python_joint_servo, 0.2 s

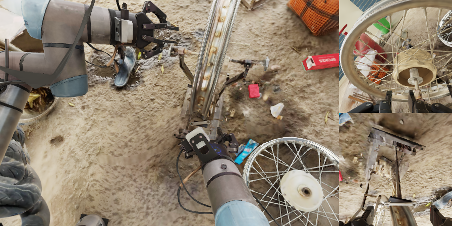R joints -44 -67 -125 -41 70 26, 472 -134 333, 65 16 -75, -25 97 0, 88. L joints -86 -107 -75 -54 34 -75, 707 -8 480, 37 -80 -47, -70 9 -71, 28. Camera 365 -77 851, 29 11 -95, 15 -99 -7
right.servo_j([-0.760, -1.164, -2.183, -0.720, 1.215, 0.450])
right.gripper.move(0.088)
left.servo_j([-1.508, -1.873, -1.314, -0.934, 0.601, -1.312])
left.gripper.move(0.028)

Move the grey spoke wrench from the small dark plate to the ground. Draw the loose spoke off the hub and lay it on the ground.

right.servo_j([-0.775, -1.198, -2.188, -0.675, 1.224, 0.437])
left.servo_j([-1.531, -1.889, -1.308, -0.900, 0.615, -1.347])
